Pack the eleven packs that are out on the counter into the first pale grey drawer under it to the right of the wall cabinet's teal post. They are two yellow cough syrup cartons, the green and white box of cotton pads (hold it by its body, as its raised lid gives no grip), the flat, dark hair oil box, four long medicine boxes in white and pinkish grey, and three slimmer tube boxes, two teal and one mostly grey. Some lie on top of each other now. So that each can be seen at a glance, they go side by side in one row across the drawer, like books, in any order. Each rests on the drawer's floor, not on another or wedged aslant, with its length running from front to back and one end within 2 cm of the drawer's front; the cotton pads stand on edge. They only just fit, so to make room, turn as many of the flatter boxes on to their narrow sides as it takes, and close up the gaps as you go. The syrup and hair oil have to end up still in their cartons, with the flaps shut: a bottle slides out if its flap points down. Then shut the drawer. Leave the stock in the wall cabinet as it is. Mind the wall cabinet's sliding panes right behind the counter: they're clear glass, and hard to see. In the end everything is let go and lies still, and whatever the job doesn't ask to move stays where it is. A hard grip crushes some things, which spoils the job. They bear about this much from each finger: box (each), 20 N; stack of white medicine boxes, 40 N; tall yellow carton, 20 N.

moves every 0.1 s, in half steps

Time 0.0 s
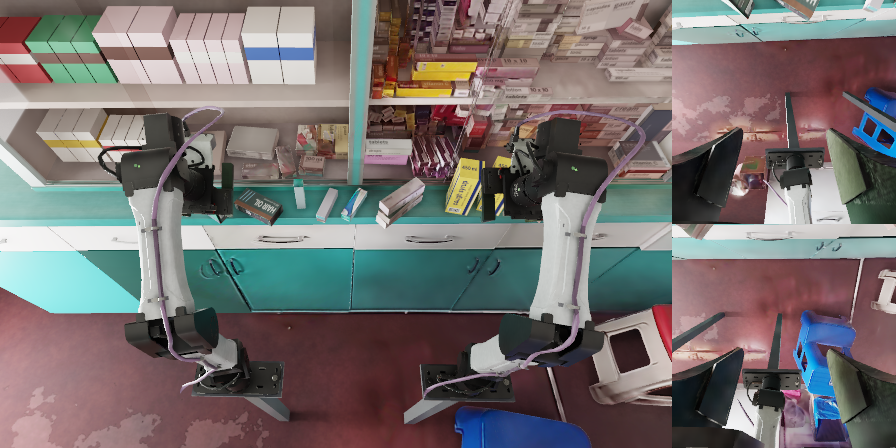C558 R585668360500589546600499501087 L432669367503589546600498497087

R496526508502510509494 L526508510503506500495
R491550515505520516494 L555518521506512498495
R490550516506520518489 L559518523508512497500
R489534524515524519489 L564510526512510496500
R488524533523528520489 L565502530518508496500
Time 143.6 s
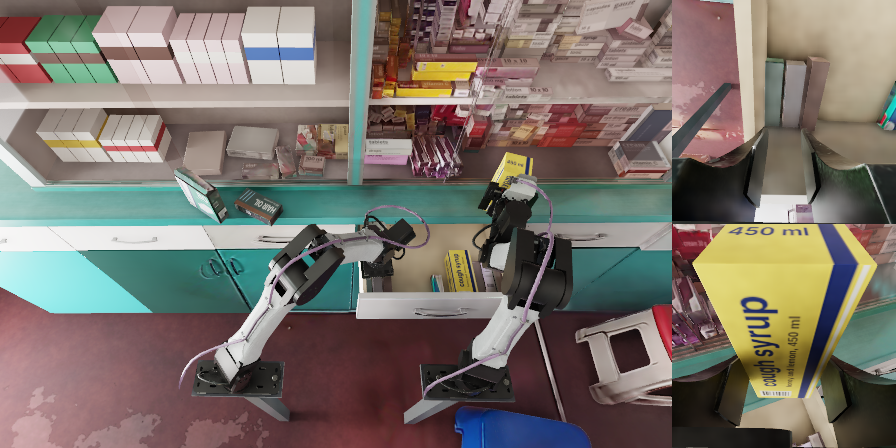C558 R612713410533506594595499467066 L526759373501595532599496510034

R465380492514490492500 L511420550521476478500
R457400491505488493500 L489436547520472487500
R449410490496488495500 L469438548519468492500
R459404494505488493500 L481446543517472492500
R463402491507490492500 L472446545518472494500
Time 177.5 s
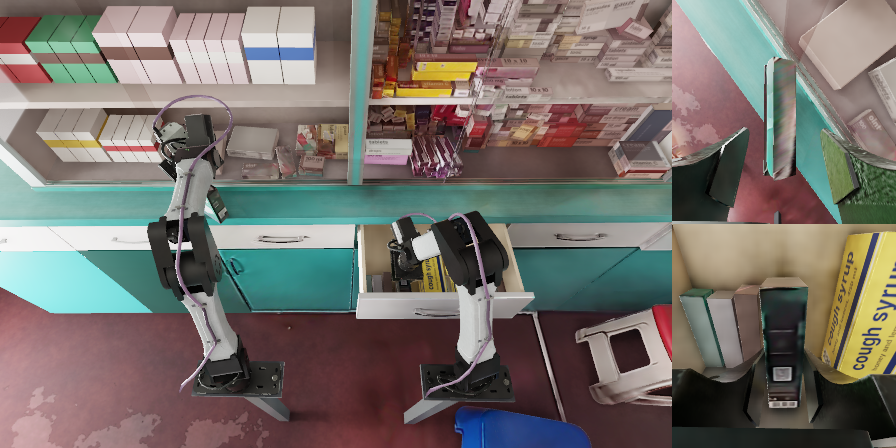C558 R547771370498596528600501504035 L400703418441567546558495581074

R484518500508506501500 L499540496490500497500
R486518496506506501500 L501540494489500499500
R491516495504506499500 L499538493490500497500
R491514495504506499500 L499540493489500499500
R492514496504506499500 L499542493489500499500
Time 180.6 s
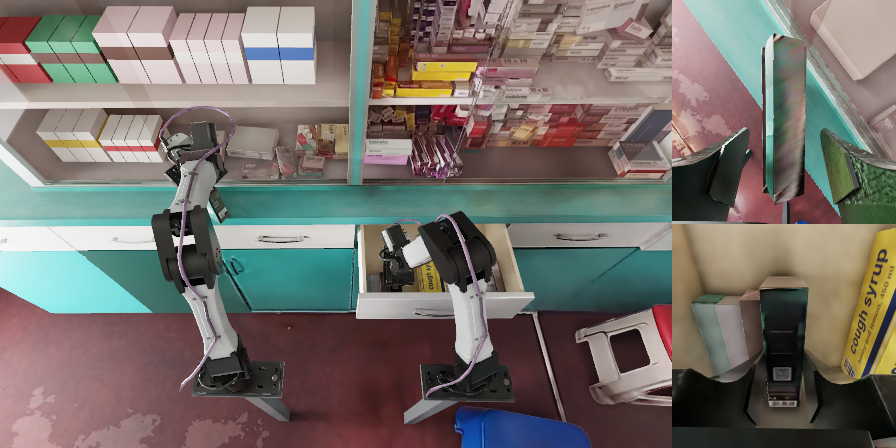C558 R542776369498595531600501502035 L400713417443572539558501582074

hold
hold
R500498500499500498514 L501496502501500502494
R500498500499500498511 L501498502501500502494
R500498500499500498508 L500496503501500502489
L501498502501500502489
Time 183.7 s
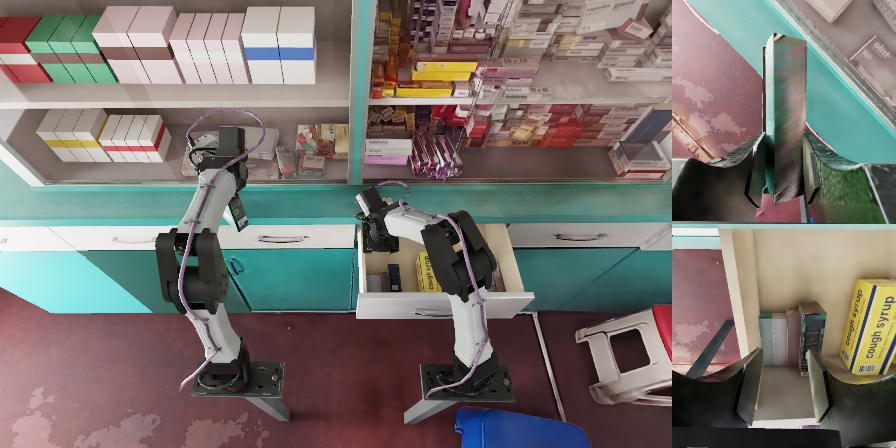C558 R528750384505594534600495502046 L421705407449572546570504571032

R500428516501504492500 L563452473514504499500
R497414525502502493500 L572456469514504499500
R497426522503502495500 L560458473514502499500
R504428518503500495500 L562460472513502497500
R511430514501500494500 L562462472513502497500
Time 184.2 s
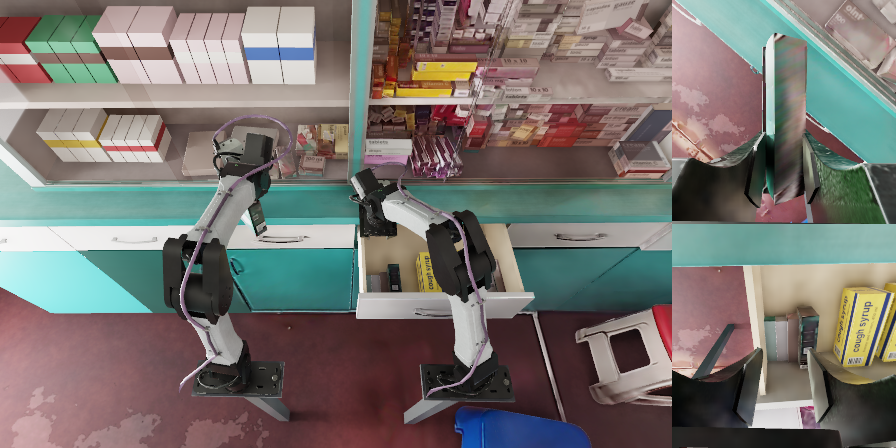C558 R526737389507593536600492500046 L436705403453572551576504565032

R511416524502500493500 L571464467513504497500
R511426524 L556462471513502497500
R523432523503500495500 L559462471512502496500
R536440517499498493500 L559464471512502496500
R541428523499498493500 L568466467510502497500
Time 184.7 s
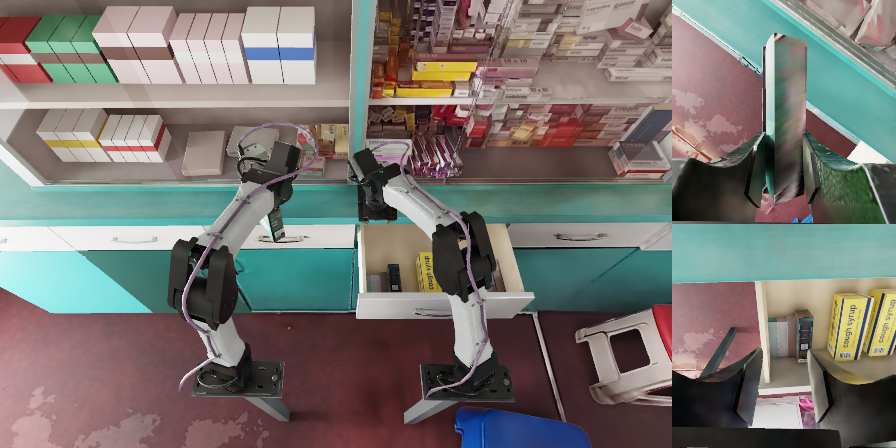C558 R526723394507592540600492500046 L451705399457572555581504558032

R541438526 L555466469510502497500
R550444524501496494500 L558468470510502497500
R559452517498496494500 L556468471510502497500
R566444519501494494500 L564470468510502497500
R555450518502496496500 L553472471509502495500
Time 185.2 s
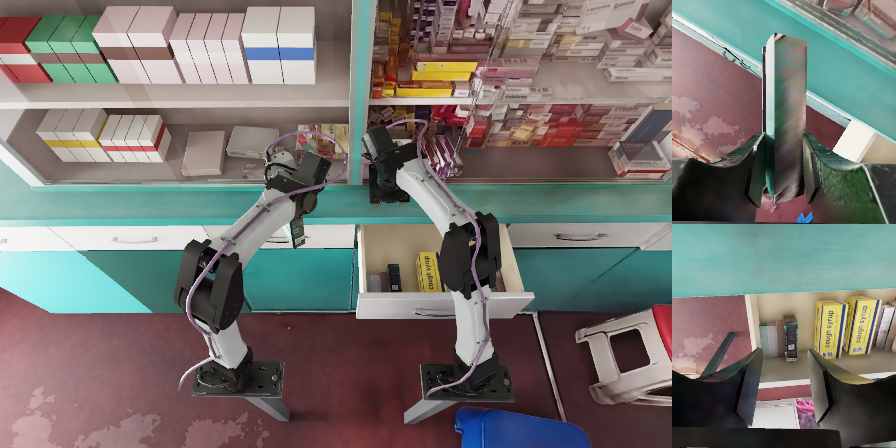C558 R533710400509590542600491498046 L466706395463571560587503550032

R561456513502494499500 L556474474508502497500
R571456505503492500500 L557476475508502497500
R583448505505492503500 L567480475506502498500
R569444504509494505500 L558480483508502497500
R572442497511492507500 L563482489506502498500
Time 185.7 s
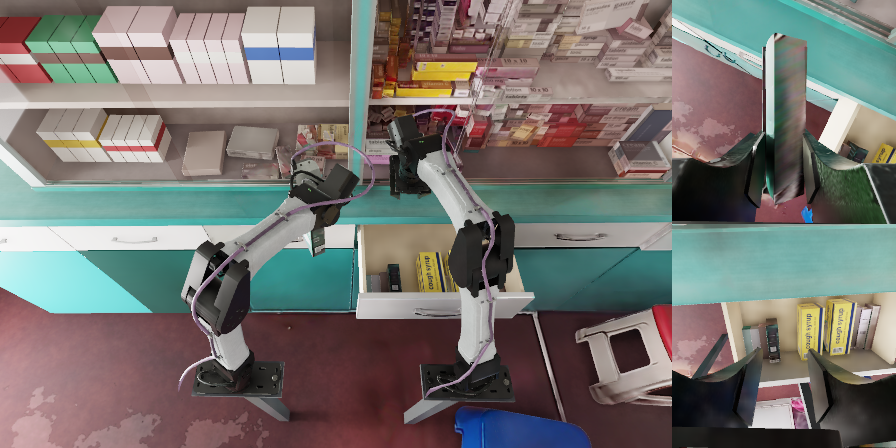C558 R546706403511590542599490497046 L481706389469572563591502542033

R572448491511490507500 L563486489506502498500
R582454491512490509500 L573488489506504498500
R571460500512492509500 L560488488506502498500
R569460504517492509500 L561490490506502498504
R566460506520488509500 L563490493506502498500
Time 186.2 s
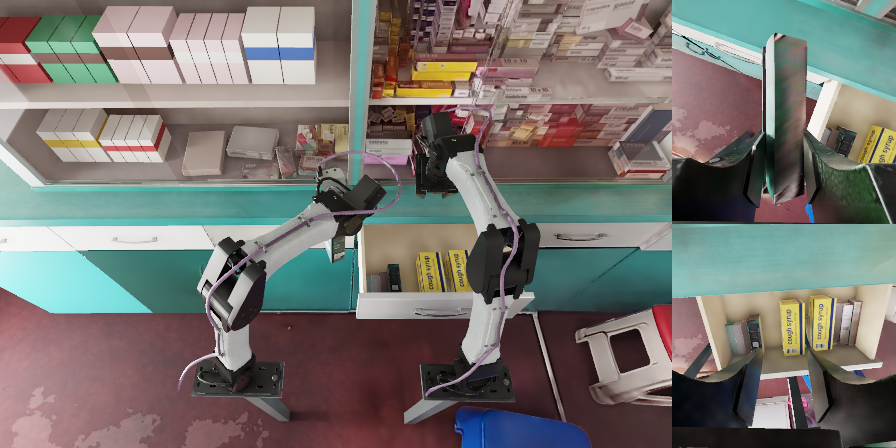C558 R561703400509591541600491497046 L495708386475572565594502534034

R575462502520488509500 L573492493506504498500
R565458508522490508500 L559492494506502498500
R564462503522490508500 L562494492504504499500
R560470496522488508500 L565494495504504499500
R571474487522488508500 L576496496506506498500
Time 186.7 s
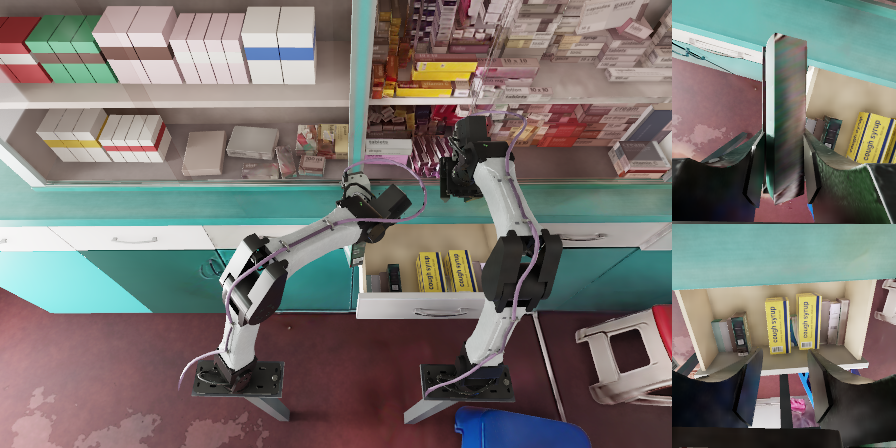C558 R576703396506590542600495497046 L510712384480572567596502526034

R562472494523490507500 L560494496506502498500
R557474491527488505500 L561498493504504499500
R553480486528486503500 L566498496504504499500
R559488474527486505500 L576502496504506499500
R553480486528490503500 L559500494
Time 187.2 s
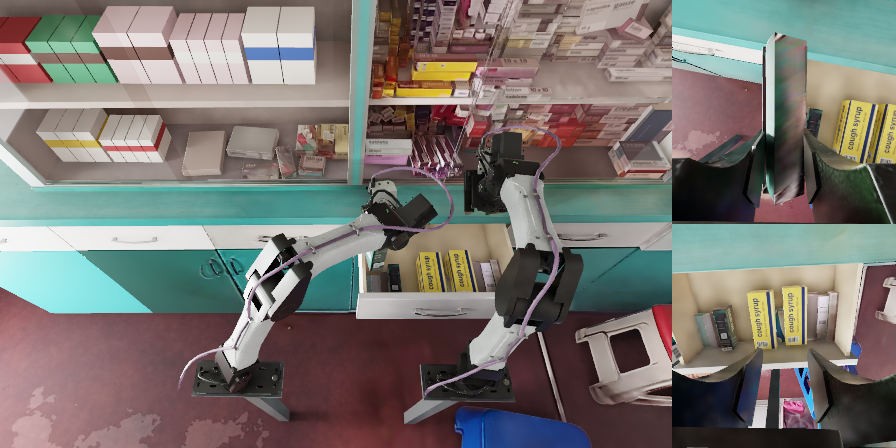C558 R589705388504590544600498496046 L525716382486572569598501518034

R550482486530488502500 L559504491502506499500
R548488483530486502500 L561504493502506499500
R555496469530486502500 L575506495502508499500
R546488481528488500500 L561504493502506499500
R540486483529488498500 L562512484500508500500
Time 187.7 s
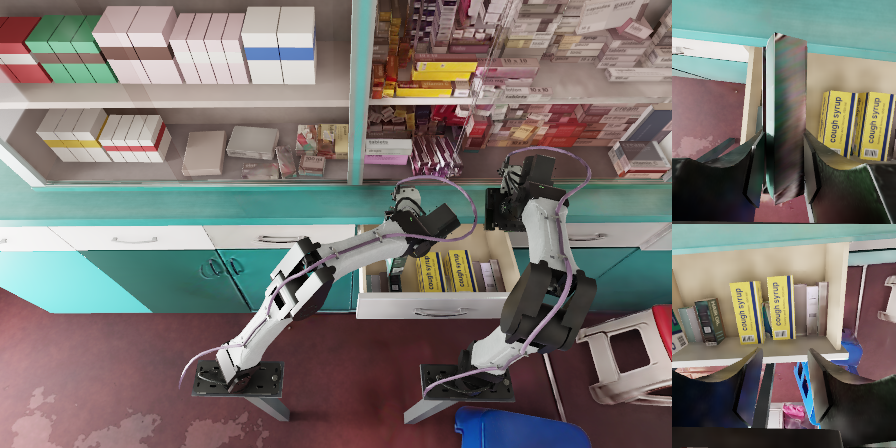C558 R599709378502588548600500496046 L539720381492571570599501511034

R539488485530486496500 L562516484500510503500
R546496471529486498500 L574520487498510501500
R542490479529488498500 L557516488498508501500
R537488486529486495500 L545528482497508505500
R531488488529486495500 L532534480497508505500
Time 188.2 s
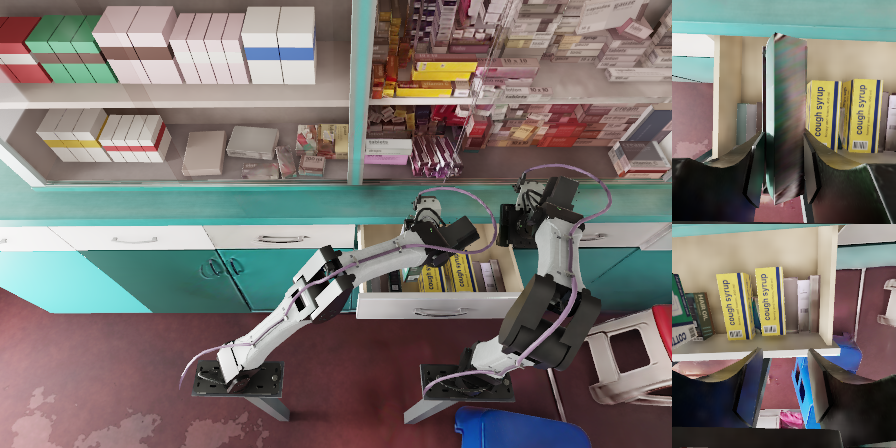C558 R606713370500585552600502496046 L551727378496572570600501505034

R532490485528486496500 L533534484497506502500
R530486489526488495500 L532532485498506501500
R522484498525488493500 L528524490
R515482503525488493500 L522516495
R515480506523488494500 L520510499502502493500
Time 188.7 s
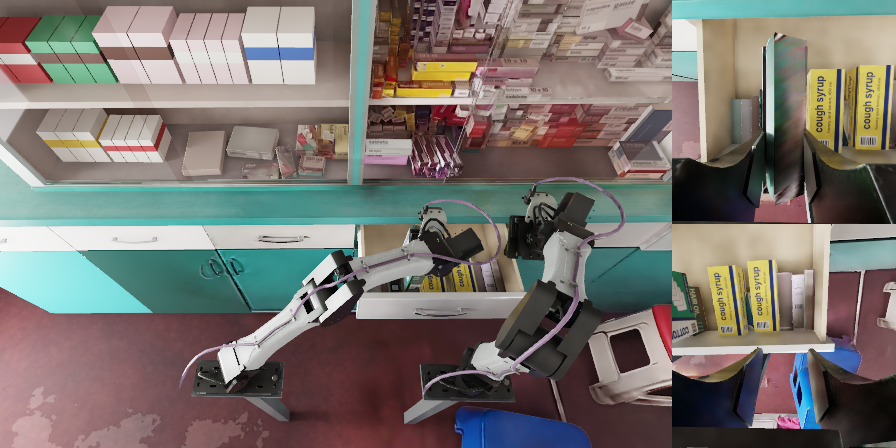C558 R611715365499584554600503497046 L554734375495573568600505502034

R515480506523490494500 L516514500
R513480507521490494500 L510518497
R511482507521490494500 L510520497
R511480507521490494500 L510522497
R511482504521492494500 L509524495
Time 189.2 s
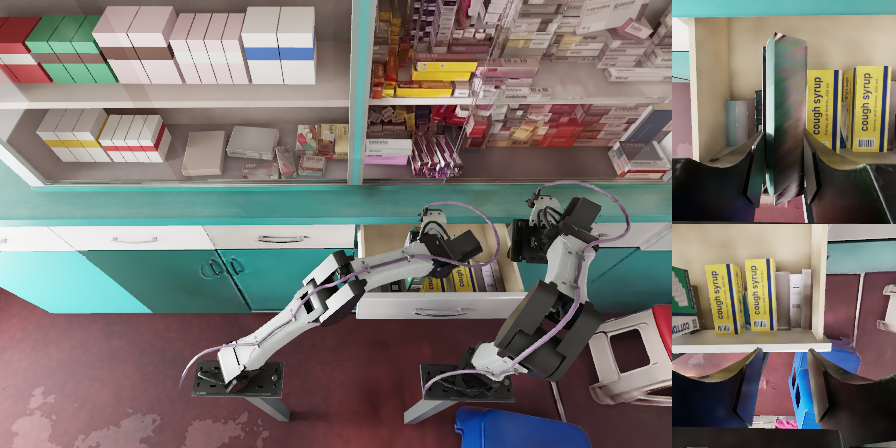C558 R612716364498583556600503498046 L555737376496572569600503502034

R509480508521492494500 L509522495
R506478511521492494500 L508516494
R506476513519492492500 L509508495
R506476513519492492500 L508504497
R506478513519492492500 L508506497
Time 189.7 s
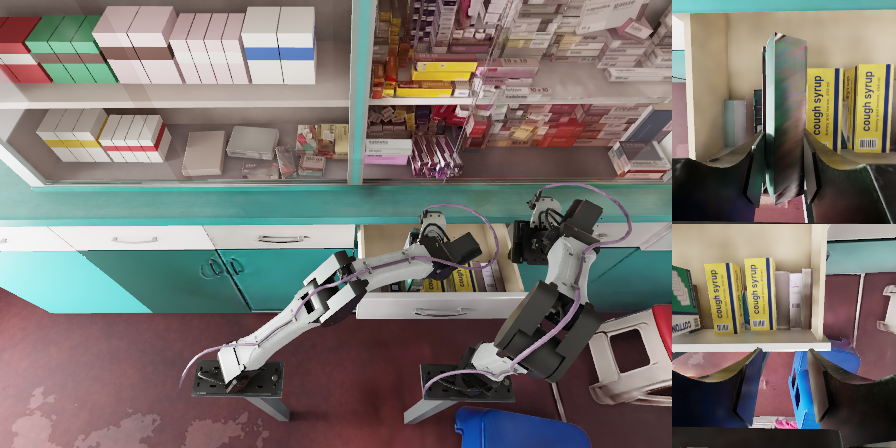C558 R613716363498583556600504499046 L555739376497572569600503502034

R506478513519492492500 L506506498
R506478511516494495500 L506506498
R506484511512496496500 L503504498
R503494508506498498500
hold
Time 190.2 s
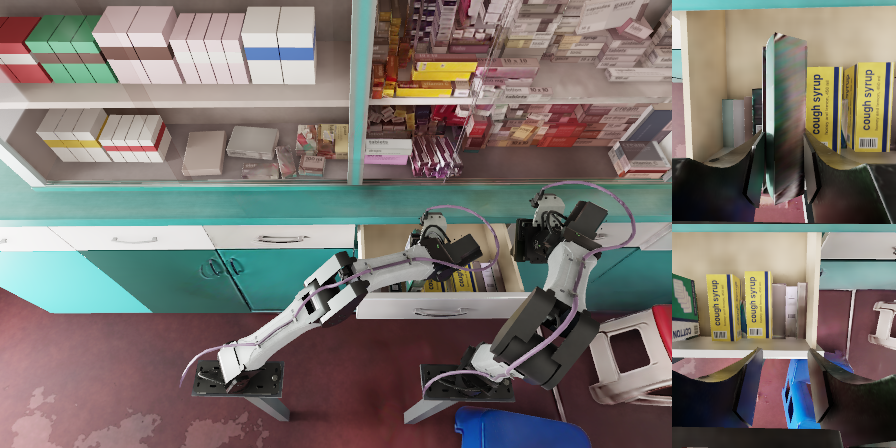C558 R614714364498578563600500502046 L556739375497572569600503501034

hold
hold
hold
L502522496
L505548491
L506568488
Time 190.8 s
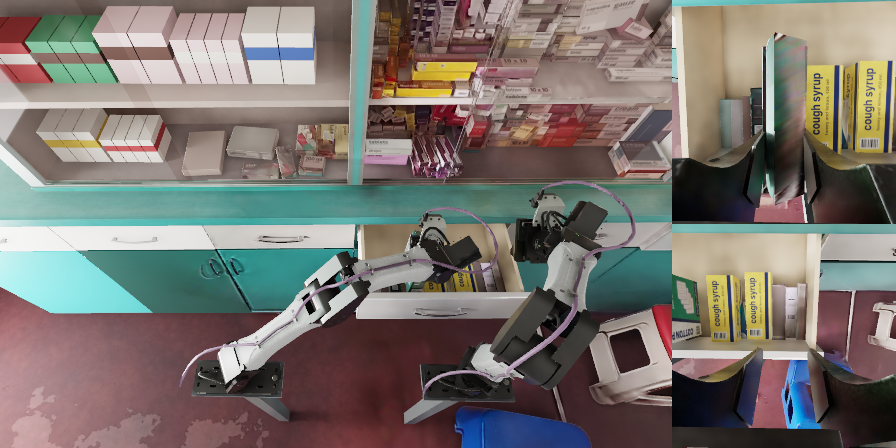C558 R614714365498577563600500502046 L556741375497572569600503501034

L507576487
L508558491
L509542495
L510528500501496494500
L508526501501496494500
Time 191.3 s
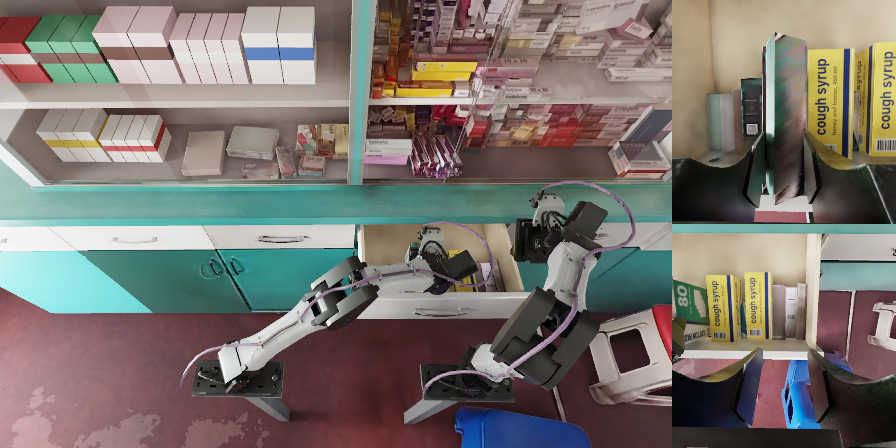C558 R614714365498577563600500502046 L557754372497573568600504500034

L504528499
L503524498
L501520494
L501518492
L501520492
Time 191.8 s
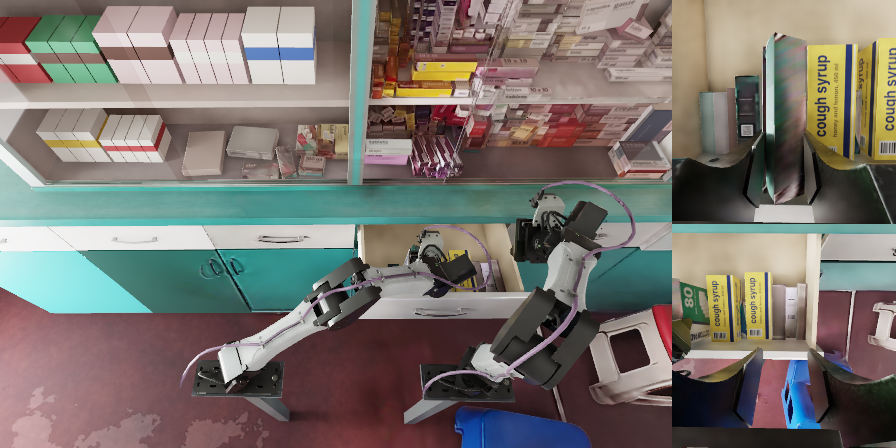C558 R614714365498577563600500502046 L557757372497573568600503500034

L499522493
L498522494
L496518495
L496512498
L497508500
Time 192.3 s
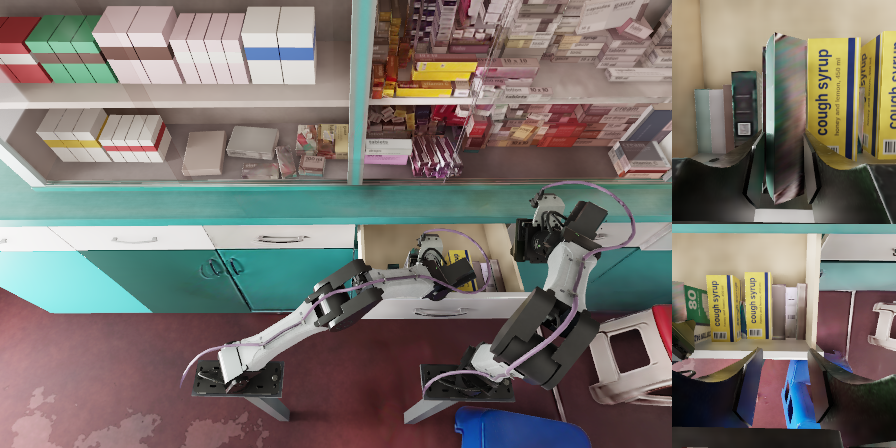C558 R614714365498577563600500502046 L557760371498573568600503500034

L497506500
L497504500
L497506500
L497506500
L497504500
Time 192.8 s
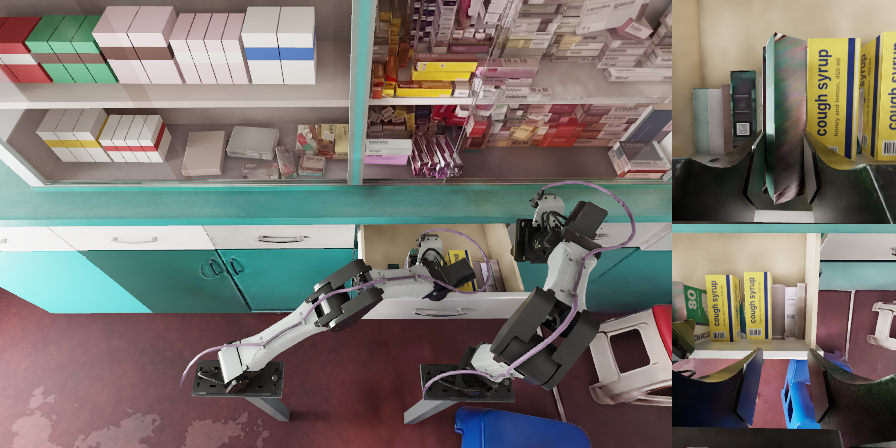C558 R614714364499578563600500502046 L557760371498573568600502501034

hold
hold
hold
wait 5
L497500500501500502540
L497502500501500502540
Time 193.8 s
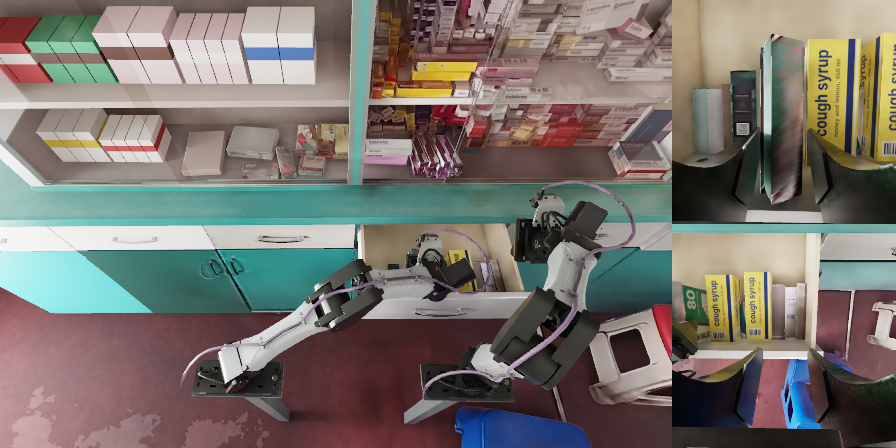C558 R614714364499578563600500502046 L557760371497573569600502502059

L497502500501500502538
L499502498498500501513
L499502498498500501508
L499502498
L500502497
hold
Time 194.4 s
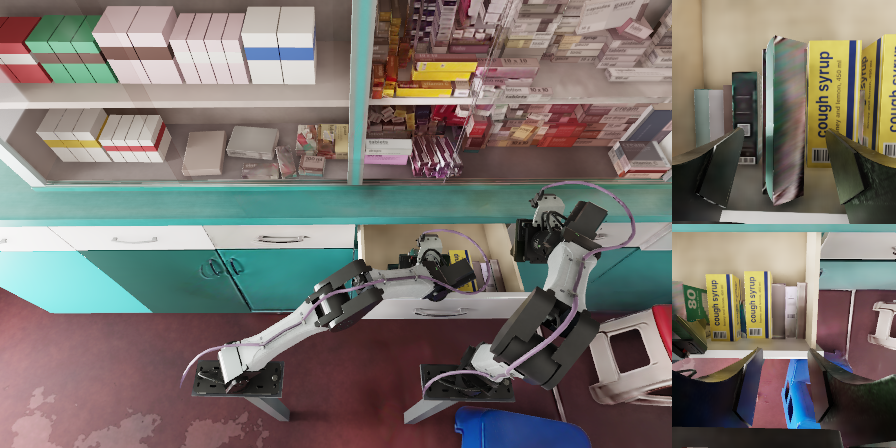C558 R614714364499578563600500502046 L557760371497572569600503502085

L500476497
L502446499
L502420499
L500402497
L492392481
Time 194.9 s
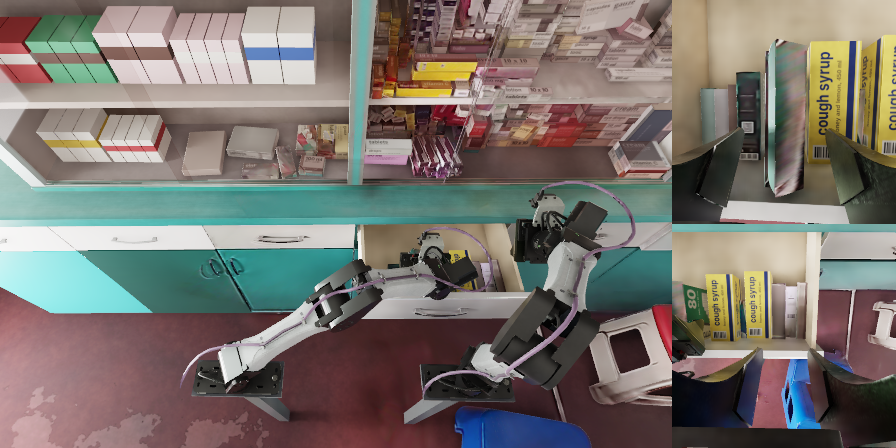C558 R614714364499578563600500502046 L557757371495573568600505502085

L487382464
L478386441502502493500
L469402425504502492500
L464424422505500493500
L463452427505498493500
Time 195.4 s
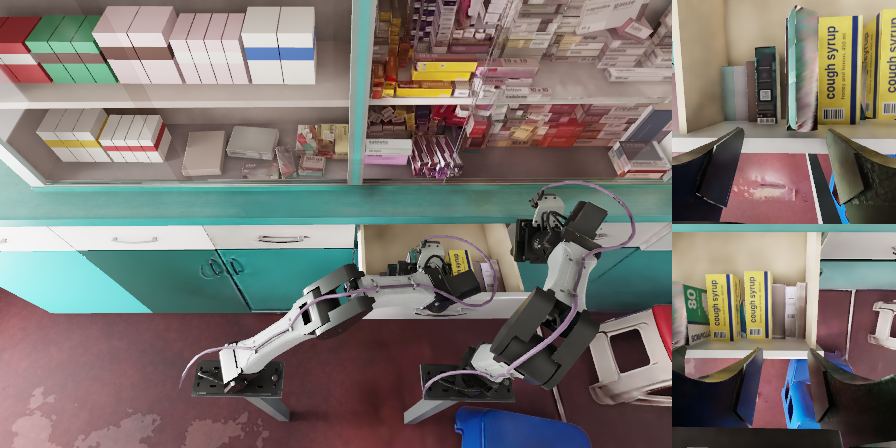C558 R614714364499578563600500502046 L553748359496573568600506499085

L462468433505496491500
L462476436507496489500
L468488449508496484500
L476498460509498480500
L480504472508498478500
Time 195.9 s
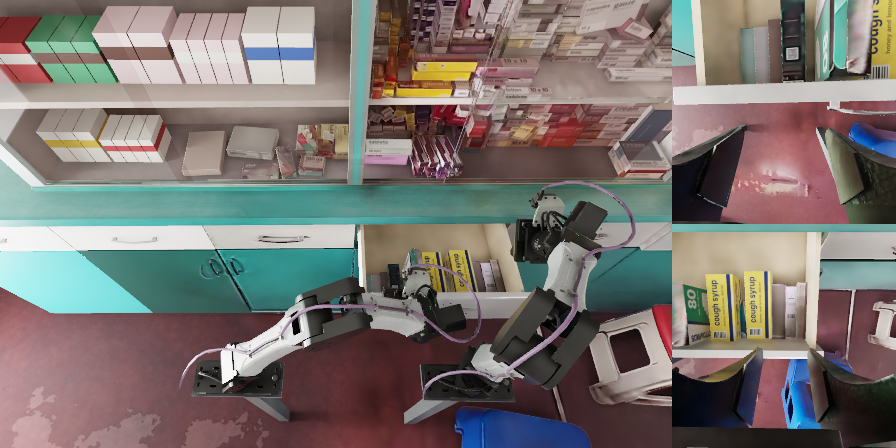C558 R614714364499578563600500502046 L542754344493573568599511498085

L496490488508498478500
L506486498508498478500
L512482506507500477500
L505486506507500479500
L504484505506500482500
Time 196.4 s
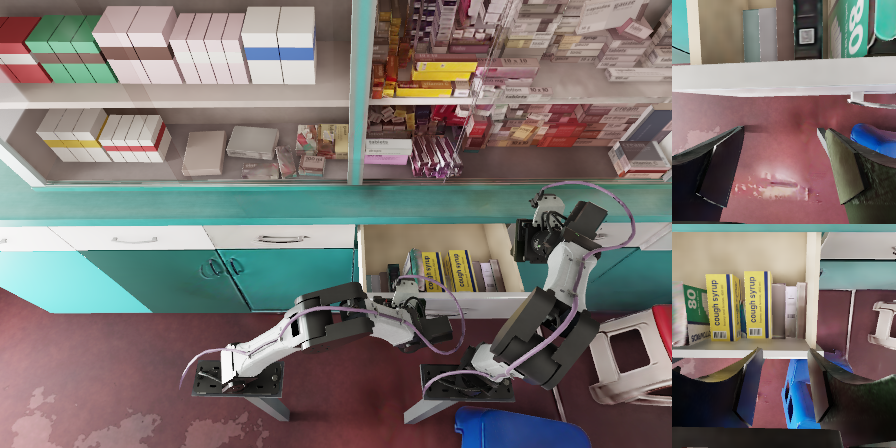C558 R614714364499578563600500502046 L536763341494572569600509499085

L508478507506500482500
L511476507506502482500
L509476505506502485500
L509474505506502488500
L511474507506502488500
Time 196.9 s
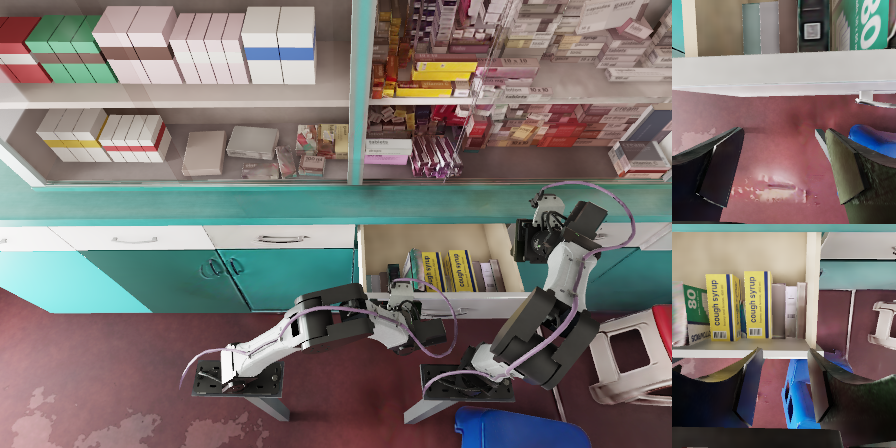C558 R614714364499578563600500502046 L535765341497572570600506499085

L507478505504502489500
L504478505504502492500
L504474505504502492500
L507470505504502492500
L507470505504502492500
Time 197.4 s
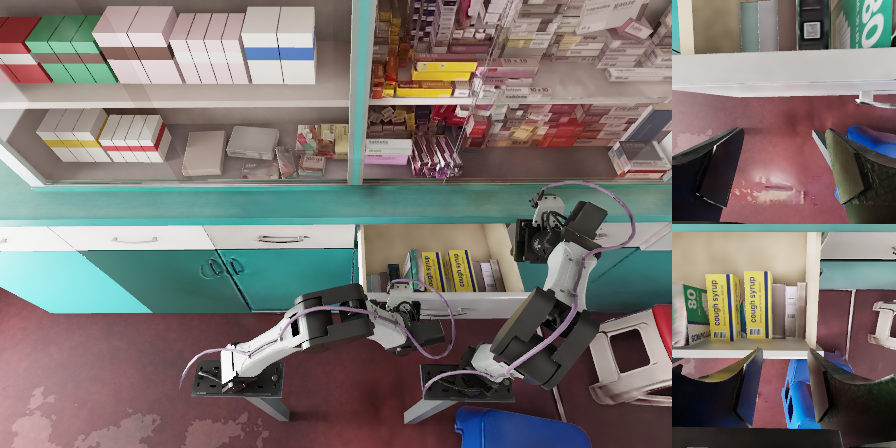C558 R614714364499578563600500502046 L535766341498571570600504499085

L507470505505502493500
L507470505505502493500
L507470505503502495500
L511470504502502493500
L508480504
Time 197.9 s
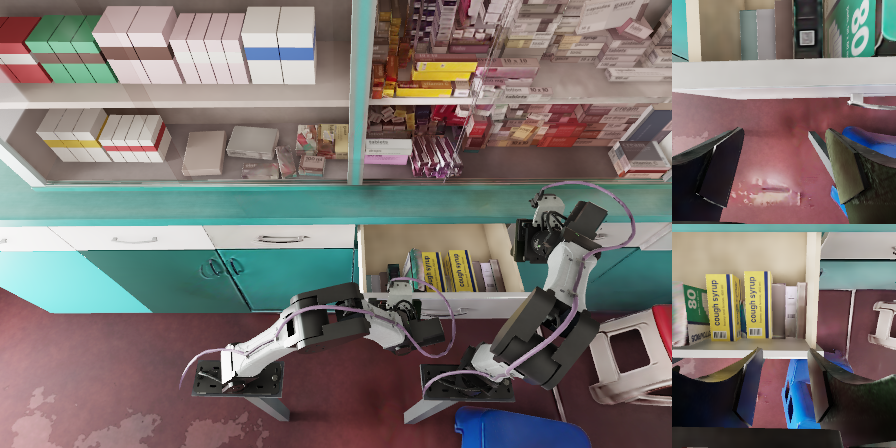C558 R614714364499578563600500502046 L536763341500570571600501499085

L501494502
L494506499
L494506499
L497506500
L497506500
L497506500
L497504500
L499506498
L499504498
L499504498
L497504500
L497504500
L499504498
L499504498
L499504498
L497504500
L498504520
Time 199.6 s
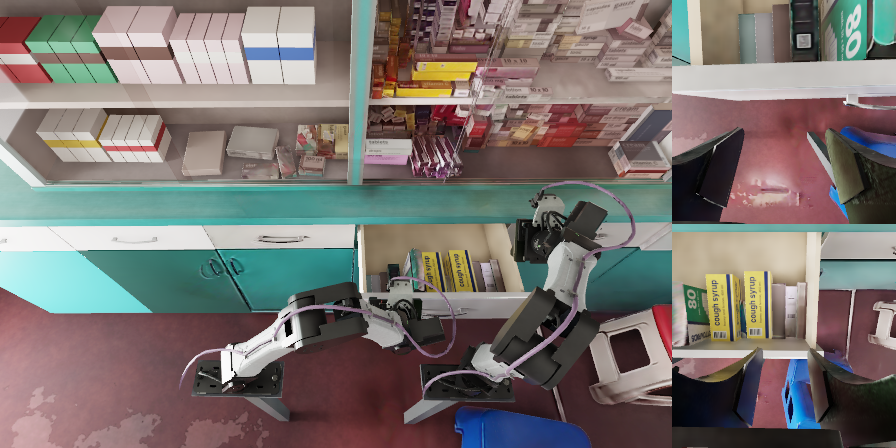C558 R614714364499578563600500502046 L536762341501570571600501498085

L498504542
L498504555
L498506562501500502500
L502508567503502500500
L509510569506504501500
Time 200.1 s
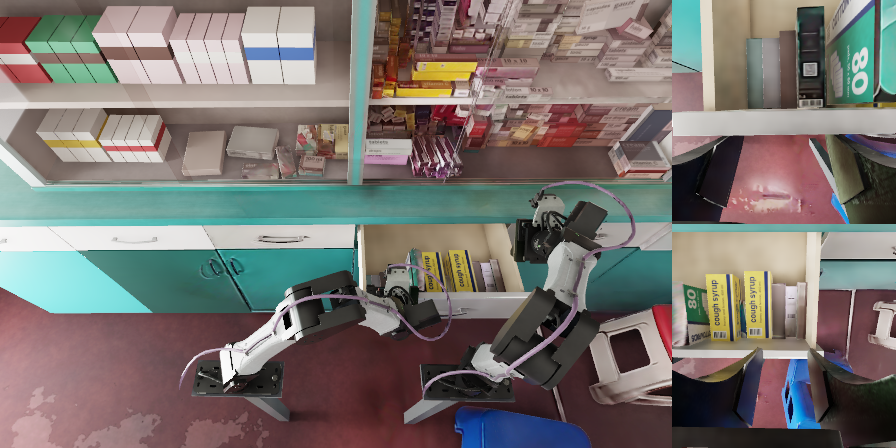C558 R614714364499578563600500502046 L534762350500570572600502498085

L512510583509504498500
L512508608515500496500
L511502614518498494500
L512496625522496493500
L512492628525496493500
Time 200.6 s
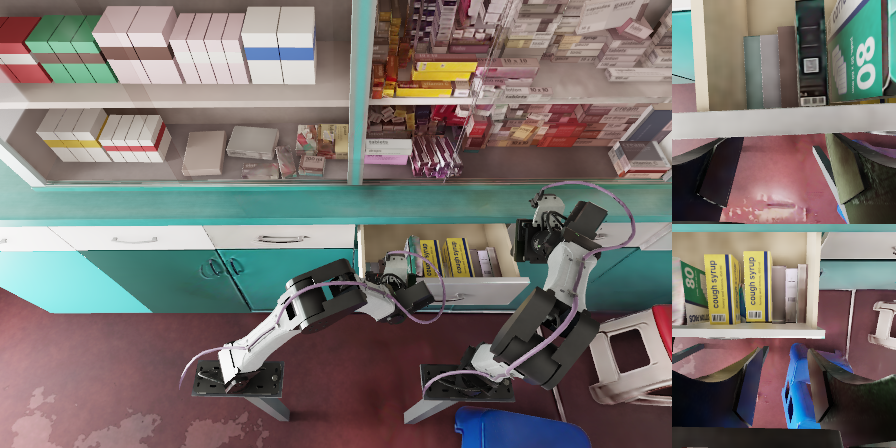C558 R614714364499578563600500502046 L534764362501568573600503496085

L514490614523498494500
L513490617525498496500
L516488620526498495500
L514488611523498494500
L515486618524496491500
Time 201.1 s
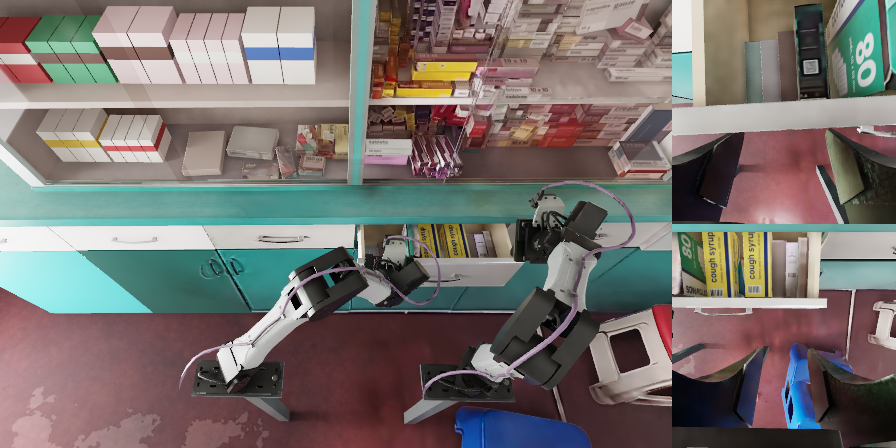C558 R614714364499578563600500502046 L534766376500563577600505496085

L514482624525496490500
L513482617524496491500
L514482621525498490500
L514482627525498490500
L514482608523498490500
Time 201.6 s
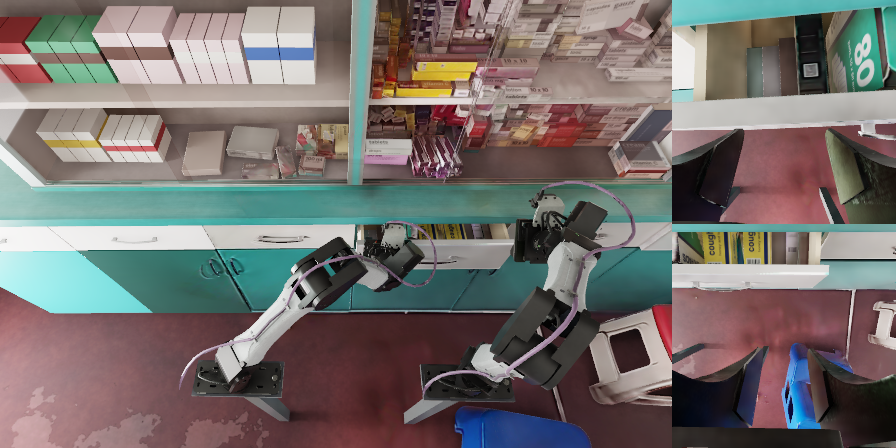C558 R614714364499578563600500502046 L534766394499557582600506496085

L515480603521498488500
L514480596520498487500
L515482590517500489500
L514482588517500489500
L515482587516502488500
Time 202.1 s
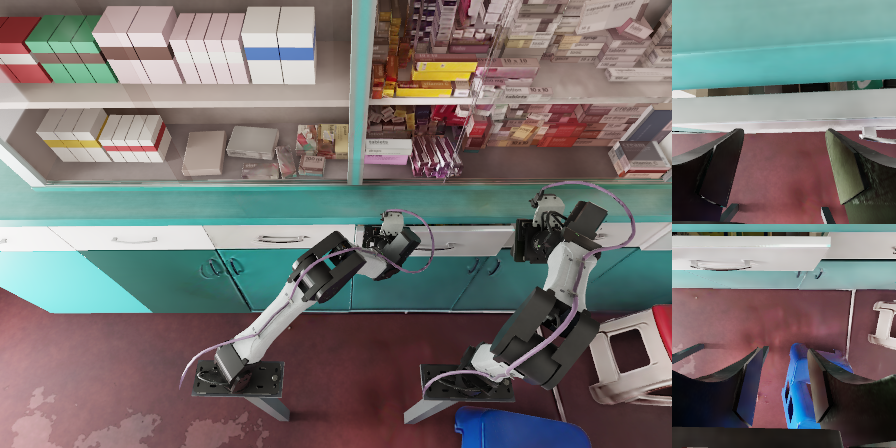C558 R614714364499578563600500502046 L534767405498552585600507498085

L514482586514502486500
L515482574514502486500
L516482562512502486500
L516482546512502486500
L516484533510502487500
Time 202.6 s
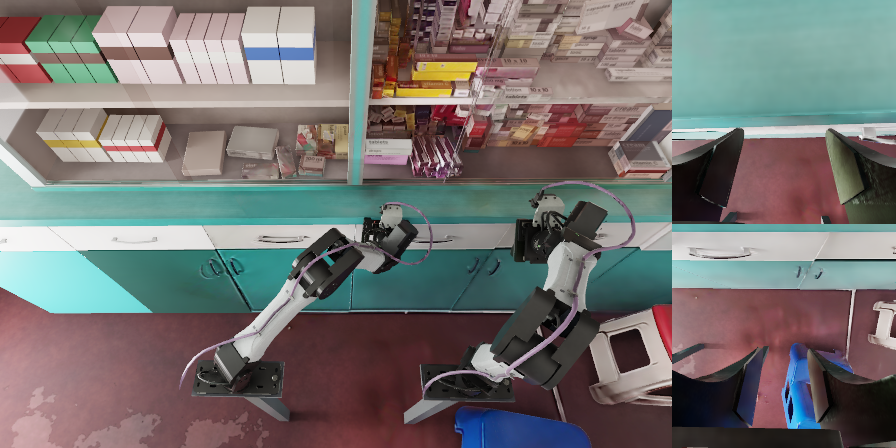C558 R614714364499578563600500502046 L534766411498551586600506498085

L516482510510502487500
L517482489510502487500
L516482459510502487500
L517476438509500488500
L529456436512500486500
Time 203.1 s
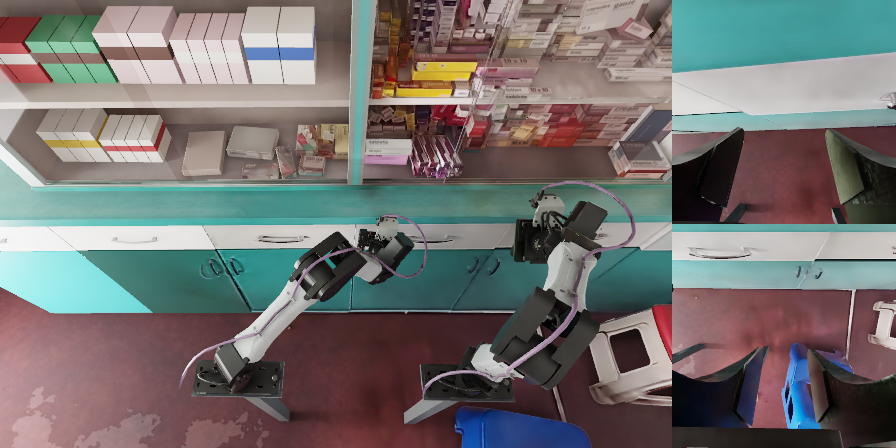C558 R614714364499578563600500502046 L530774402497553585599512496085

L543430451517500476500
L540420471519496472500
L532426482517494474500
L527436489514494476500
L524446491512494480500
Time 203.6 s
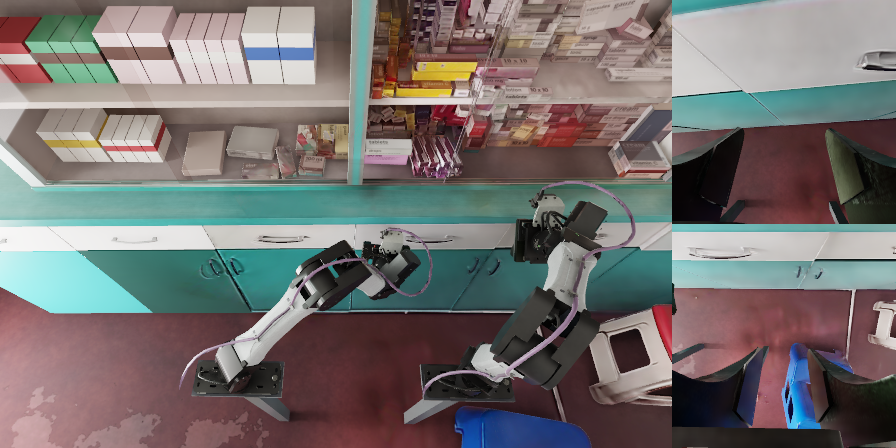C558 R614714364499578563600500502046 L532770392499551586599510495085

L522448493512494480500
L525448493512496480500
L526448495511496479500
L528446496511496479500
L527446499511496479500
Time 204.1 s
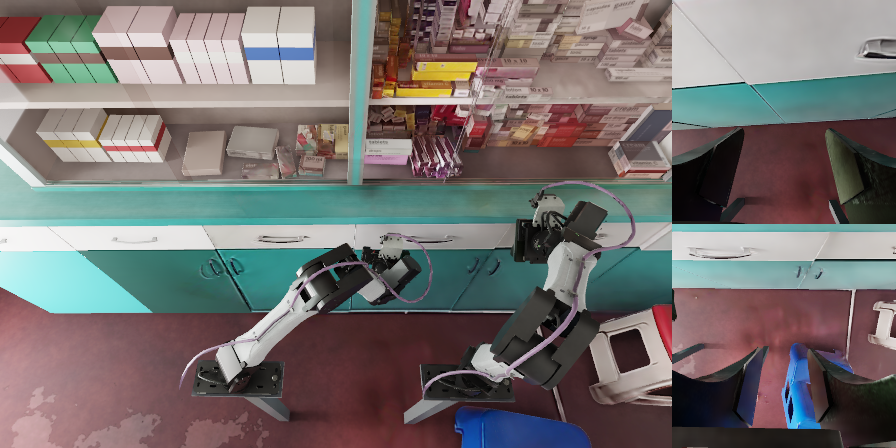C558 R614714364499578563600500502046 L532770388498550586599510496085

L526446500509496480500
L528448506511496481500
L526450510511496481500
L524452511509496483500
L524452511509496483500
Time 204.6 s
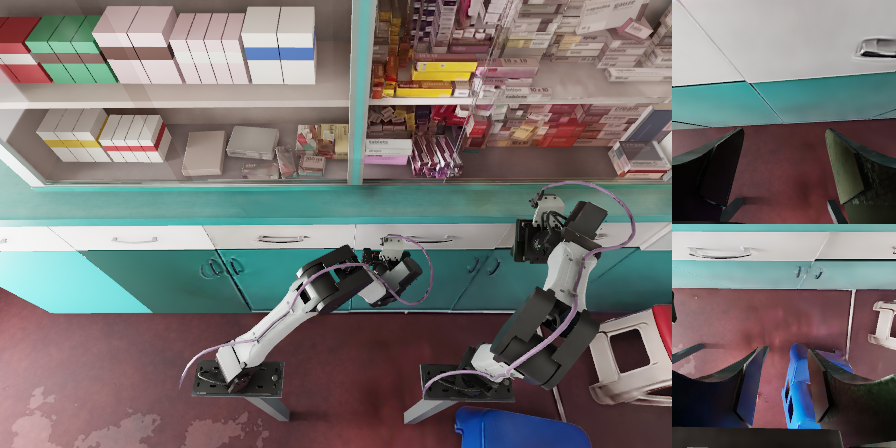C558 R614714364499578563600500502046 L532769387498550587600509497085

L524452511509498483500
L523458510508498484500
L519470508506498488500
L508488504502500493500
hold
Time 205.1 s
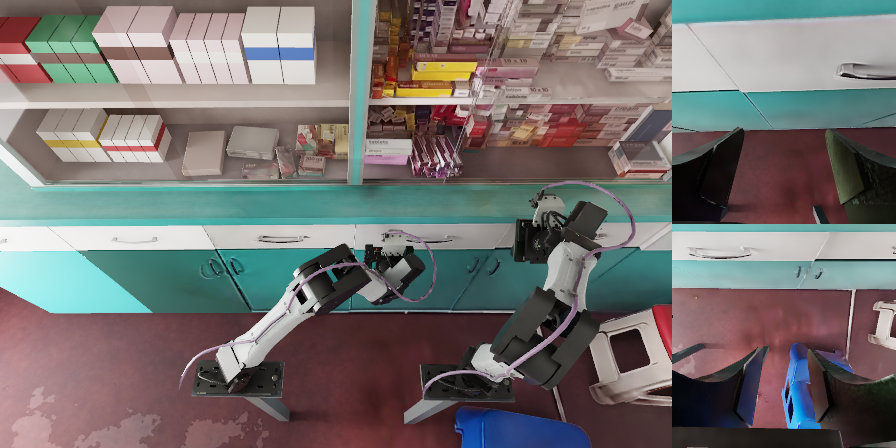C558 R614714364499578563600500502046 L535763389501546589600502498085

L500504500
L499506498
L499506498
L499506498
L499506498
L499506498
L499506498
L499506498
L499506498
L499506498
L499506498
L499504498
L499504498
